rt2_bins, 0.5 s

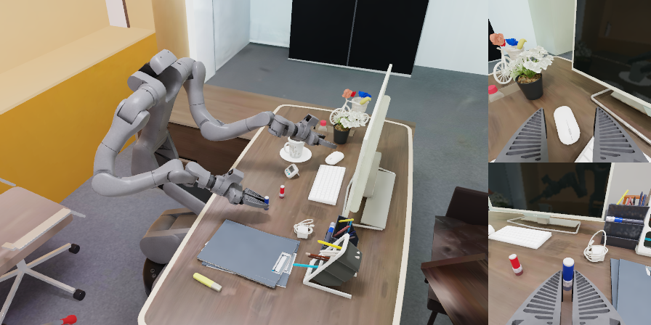R 503 -131 84, 83 31 -46, 34 -94 -1, 17. L 666 373 132, 60 63 -49, 72 -69 0, 89. Camera 901 -1460 1240, -29 77 -56, 94 35 0

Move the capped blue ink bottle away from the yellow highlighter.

0 136 159 112 128 127 146 255 128 128 128 128 128 128 65
